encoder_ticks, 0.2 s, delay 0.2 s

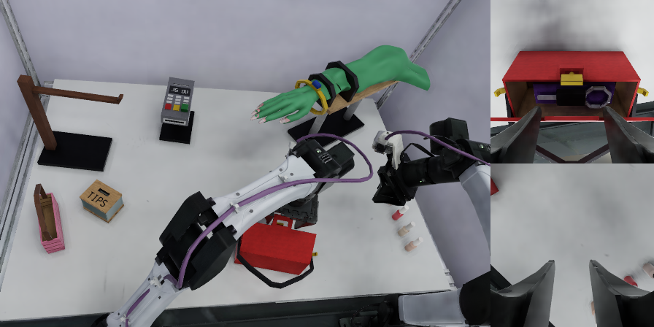R joints -11 79 77 -71 -29 -56, 275 -298 193, 35 44 -83, 77 -64 -1, 35. L joints -59 125 123 -77 -10 -45, 236 -66 137, 27 -6 -96, -22 -98 0, 64. Camera -118 200 859, 56 -21 -80, -11 -98 18
1926,2947,2925,1240,1714,1412,35,1378,3465,3450,1174,1936,1531,64

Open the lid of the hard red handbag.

1926,2947,2925,1240,1714,1412,35,1378,3458,3449,1182,1933,1530,64
